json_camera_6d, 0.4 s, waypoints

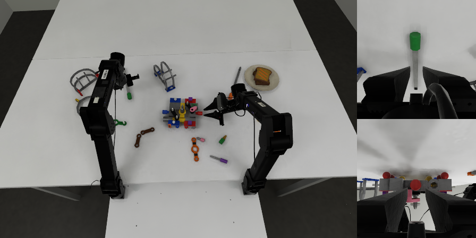R 135 -32 1002, -86 21 46, -4 88 -48, 29. L -277 -170 1060, -4 15 99, -96 27 -8, 23. Camera 908, -2 -49 -87
{"right": {"position": [0.135, -0.032, 1.002], "rotation": [0.506, 0.435, 0.745, -0.042, 0.875, -0.482], "gripper": 0.029}, "left": {"position": [-0.277, -0.170, 1.060], "rotation": [0.278, 0.952, -0.132, -0.960, 0.269, -0.080], "gripper": 0.023}}

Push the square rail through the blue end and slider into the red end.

{"right": {"position": [0.135, -0.033, 1.002], "rotation": [0.507, 0.435, 0.744, -0.042, 0.875, -0.483], "gripper": 0.030}, "left": {"position": [-0.272, -0.168, 1.087], "rotation": [0.283, 0.946, -0.156, -0.957, 0.267, -0.118], "gripper": 0.026}}
